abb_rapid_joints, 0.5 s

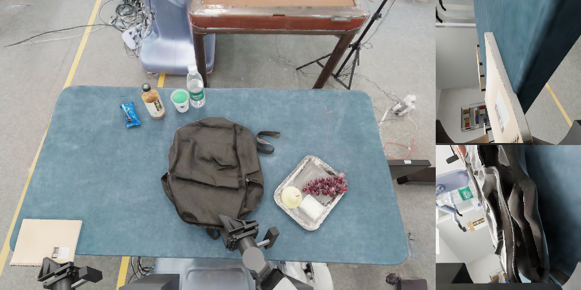R joints 42 84 10 52 16 114, 270 -18 74, 84 40 -36, -45 14 -88, 43. L joints 84 116 13 74 53 115, 145 563 3, 85 44 -30, -27 -13 -95, 49. Camera 200 -17 885, 39 1 -92, -1 -100 -1
T_ROB_R: MoveAbsJ [42.1,84.2,10.5,51.5,15.6,114.4], vmax, fine, tool0;
T_ROB_R: g_MoveTo 42.9;
T_ROB_L: MoveAbsJ [84.1,116.5,12.5,73.7,52.5,115.1], vmax, fine, tool0;
T_ROB_L: g_MoveTo 49.5;

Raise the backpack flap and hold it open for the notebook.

T_ROB_R: MoveAbsJ [42.0,84.5,10.4,52.1,15.5,114.6], vmax, fine, tool0;
T_ROB_R: g_MoveTo 8.6;
T_ROB_L: MoveAbsJ [84.1,116.5,12.6,73.7,52.5,115.1], vmax, fine, tool0;
T_ROB_L: g_MoveTo 49.7;
